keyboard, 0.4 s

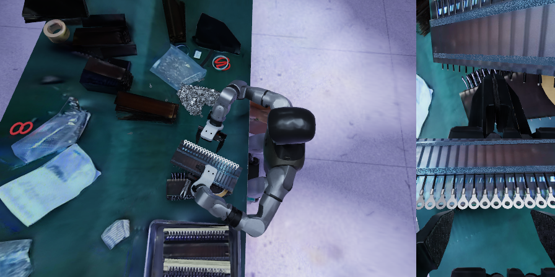R -9 1013 284, -31 69 -66, -90 2 44, 81. L -59 1019 165, -28 79 55, 79 51 -34, 0. Camera 1208, -1 95 30, 100 1 0

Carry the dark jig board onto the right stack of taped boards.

R> a5 f1 s21 q1 L> a4 s20 q1 j1
